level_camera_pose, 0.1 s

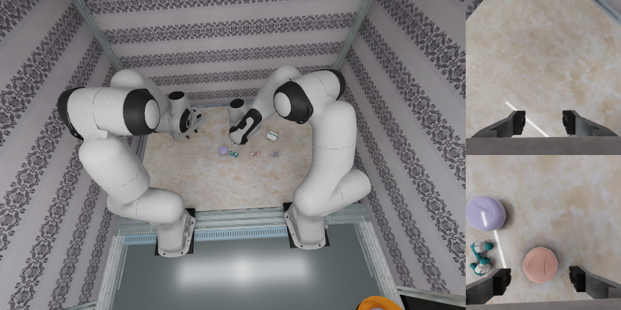R -10 937 645, 0 100 0, 18 0 98, 70. L -267 859 626, 0 100 0, 73 0 68, 47. Camera 981, -4 87 49, 100 5 0
R498734411500600500518500598070 L433715407500600500573500568047

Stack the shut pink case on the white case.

R497736411500600500519500598071 L433715407500600500573500568048
